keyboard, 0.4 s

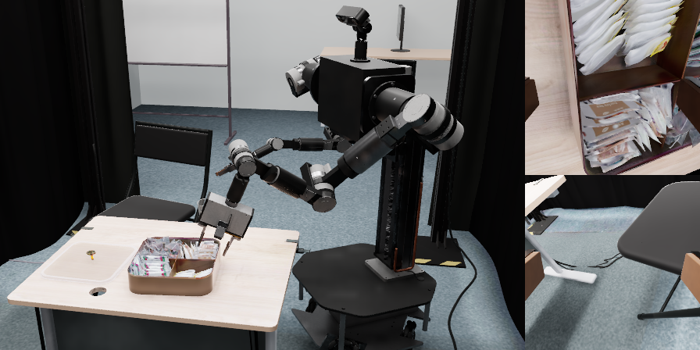R -187 829 2293, -87 36 -33, -22 32 92, 74. L -150 774 1493, -37 92 14, -93 -37 3, 74. Base. Camera 894, 0 34 94, 100 0 0

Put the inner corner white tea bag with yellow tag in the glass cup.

B 13 -14 0.0
